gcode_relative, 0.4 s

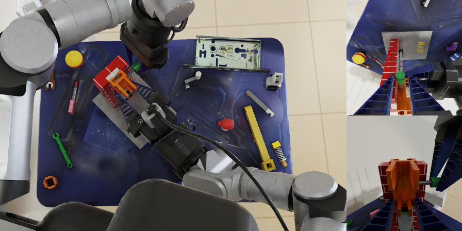R 347 184 173, 48 88 1, 88 -48 -1, 38. L 401 161 205, -23 12 -97, -49 -87 0, 29. Camera 138 -1 1166, 18 5 -98, 28 -96 0

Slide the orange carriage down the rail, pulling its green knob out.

T1 G91 G1 X0.0 Y0.0 Z0.0 A0.0 B0.0 C0.0 S0.0
T2 G91 G1 X0.0 Y0.2 Z-0.2 A0.0 B0.0 C0.3 S0.0
